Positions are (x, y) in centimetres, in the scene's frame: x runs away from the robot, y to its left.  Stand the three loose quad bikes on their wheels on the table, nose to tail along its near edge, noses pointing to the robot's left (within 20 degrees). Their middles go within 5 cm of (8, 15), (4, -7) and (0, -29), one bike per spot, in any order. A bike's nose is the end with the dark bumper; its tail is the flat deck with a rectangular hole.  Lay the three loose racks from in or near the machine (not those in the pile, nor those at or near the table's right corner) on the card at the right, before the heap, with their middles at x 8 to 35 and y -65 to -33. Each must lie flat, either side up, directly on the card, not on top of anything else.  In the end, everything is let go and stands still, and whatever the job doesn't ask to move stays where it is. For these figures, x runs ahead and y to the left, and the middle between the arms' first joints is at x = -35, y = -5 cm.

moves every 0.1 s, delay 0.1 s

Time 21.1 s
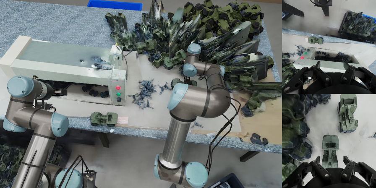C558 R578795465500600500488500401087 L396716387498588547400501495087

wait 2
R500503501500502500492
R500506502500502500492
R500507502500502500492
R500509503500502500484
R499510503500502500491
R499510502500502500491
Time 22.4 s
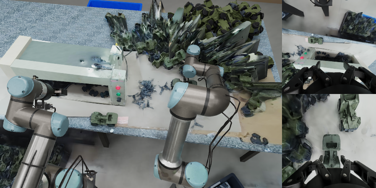C558 R578799466500600500485500401067 L396716387498588547400501495087

R500507500
R500506500
R500506499500500500491
R499506499500500500491
R499506499500500500491
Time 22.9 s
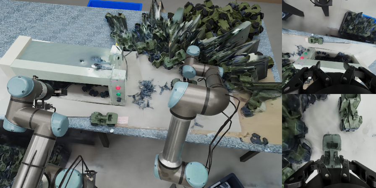C558 R578801467500600500485500401062 L396716387498588547400501495087

R499506499
R499506499
R499506499
R499506499
R499505499
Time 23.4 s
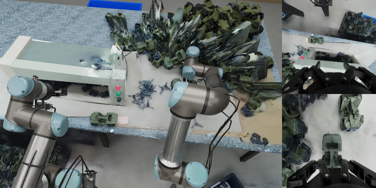C558 R578802467500600500485500401053 L396716387498588547400501495087

R499505499
R500504498
R500504498500500500460
R500505498500500500460
R500505499500500500460
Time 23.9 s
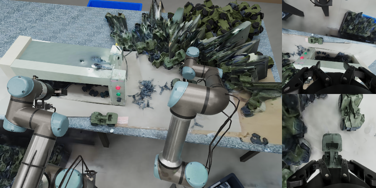C558 R578803467500600500485500401053 L396716387498588547400501495087

R500504499
R500503499499500501464
R500502499499500501480
R500502499499500501482
R500502499499500500482
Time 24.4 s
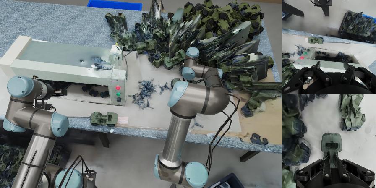C558 R578804467500600500485500401018 L396716387498588547400501495087

R500502499500500500482
R500502499
R500502499
R500495499
R500488498
R500472498
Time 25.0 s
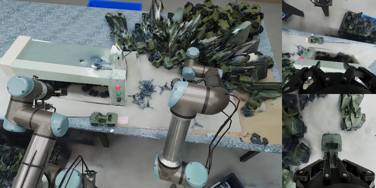C558 R578804467500600500485500401018 L396716387498588547400501495087

R500457499
R497437497
R495423494
R484417483500497500490
R474416473500494500490
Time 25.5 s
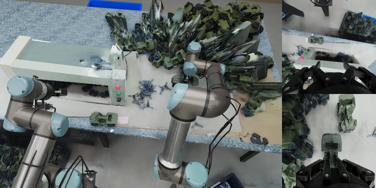C558 R578791466500600500485500401018 L396716387498588547400501495087

R476436475500495500490
R467443466500495500490
R460448459
R452448450
R446447443
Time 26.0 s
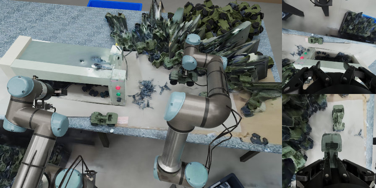C558 R569771457500600500489500401018 L396716387498588547400501495087

R457459455
R470472468
R483484481
R492492489
R496497494
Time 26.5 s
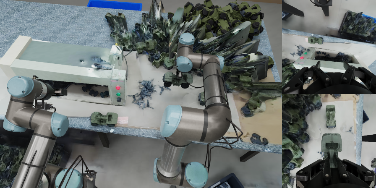C558 R558759445500600500490500401018 L396716387498588547400501495087

R498499497
hold
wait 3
R490507497
R461523487
R421545468
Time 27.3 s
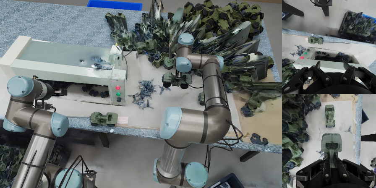C558 R556759444500600500490500401018 L396716387498588547400501495087

R381568442500499500490
R396559447
R379572422
R412553437
R402563413500498500490
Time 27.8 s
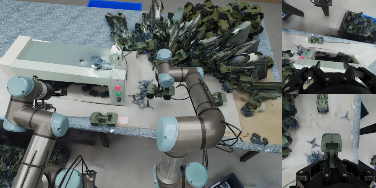C558 R528776430500600500491500400018 L396716387498588547400501495087

R428547431
R424554412
R430553406
R447542424
R459534435
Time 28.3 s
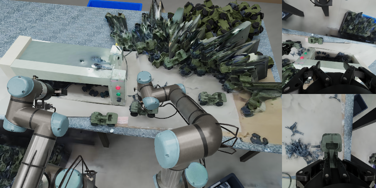C558 R503792406500600499492499400018 L396716387498588547400501495087

R476521458
R486512475
R493506486
R496503494
R498501497
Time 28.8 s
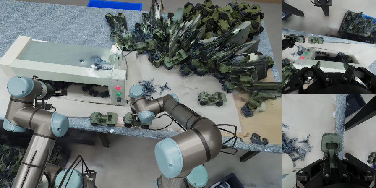C558 R496799393500600499492499400018 L396716387498588547400501495087

hold
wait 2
R500504500
R500508501
R500511501
R500513500
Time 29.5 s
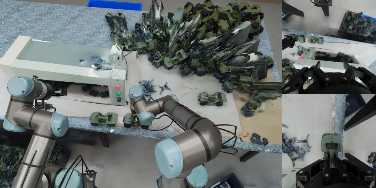C558 R495800393500600500492500400018 L396716387498588547400501495087

R500512500500499500540
R500511500500499500540
R500508500500499500540
R500506500500499500540
R500504500500500500540
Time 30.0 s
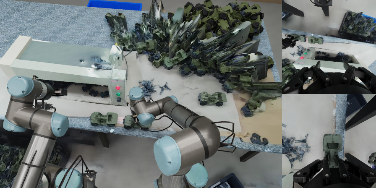C558 R495803393500600500493500400038 L396716387498588547400501495087

R500502500500500500540
R500497500500500500529
R500492500500500500529
R501482500500500500518
R500472500
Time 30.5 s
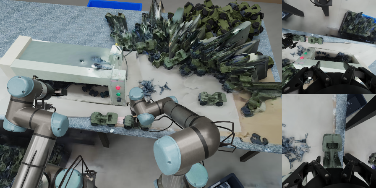C558 R495803393500600500493500400086 L396716387498588547400501495087

R500459501
R500449501500498500500
R500457501
R500468501
R500481501
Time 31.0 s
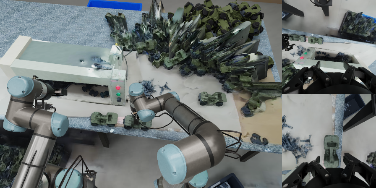C558 R495792393500600500494500400087 L396716387498588547400501495087

R500490501
R500496501
hold
R500502501
R500504500
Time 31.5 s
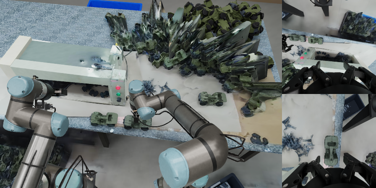C558 R495787393500600500495500400087 L396716387498588547400501495087

R500504500
R500504500
R500504500
R501504500
R501504499
R501503499
R501502499
hold
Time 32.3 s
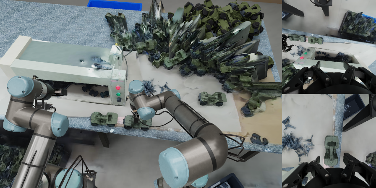C558 R495788393500600500495500400087 L396716387498588547400501495087

hold
R504501504
R514501517
R532502537
R554502559
R581502579
R609504592
R592503575
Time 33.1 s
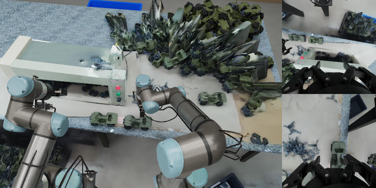C558 R510789408500600500494500400087 L396716387498588547400501495087

R613504577
R586503554
R612505558
R639506558
R618505546
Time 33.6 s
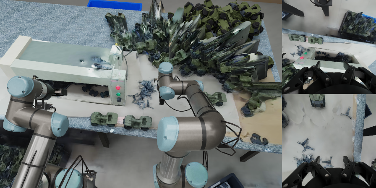C558 R537790426500600500494500400087 L396716387498588547400501495087

R642507542
R606505527
R628507522
R643508514
R617506509
